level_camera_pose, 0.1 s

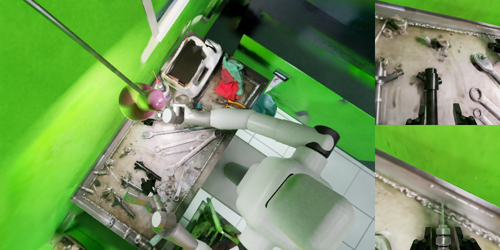R -246 1198 148, -67 74 6, 9 0 100, 33. L -217 1115 -155, -42 69 59, 55 -33 77, 39. Camera 1212, -1 100 9, 100 1 0
R439799287433574506509500600033 L446779211458569559555467577039

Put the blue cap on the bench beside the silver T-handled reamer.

R439799287432574506509500600034 L446779211458569559555467577040
